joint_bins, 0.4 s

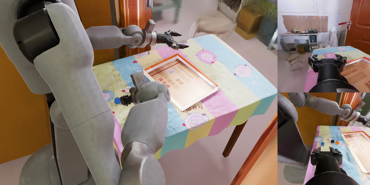R joints -52 34 -30 115 10 -21 -40, 231 -24 97, -3 69 -72, 100 4 0, 47. L joints 64 -80 -29 -75 -7 5 9, 662 215 102, 95 -16 -27, -17 -99 0, 102. Camera -13 -680 896, 28 61 -74, 91 -41 0

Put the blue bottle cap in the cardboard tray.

126 138 120 117 120 136 130 115 128 128 128 128 128 128 128 255
